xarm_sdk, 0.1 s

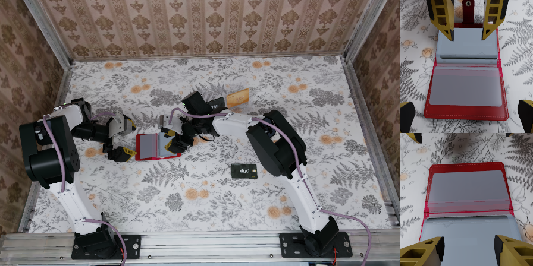R 342 136 32, -6 79 -61, 100 4 -4, 45. L 331 254 60, 9 -78 -62, -99 -11 0, 93. Camera -162 -1 947, 50 3 -86, 0 -100 -3
right.set_servo_cartesian([342.4, 135.6, 32.0, -176.3, -52.2, 89.7])
right.set_gripper_position(406)
left.set_servo_cartesian([330.9, 254.5, 59.6, -180.0, -51.8, -83.5])
left.set_gripper_position(846)

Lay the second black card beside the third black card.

right.set_servo_cartesian([341.9, 110.8, 46.0, -179.0, -55.3, 93.8])
right.set_gripper_position(415)
left.set_servo_cartesian([332.8, 225.9, 51.1, -180.5, -51.9, -84.2])
left.set_gripper_position(850)
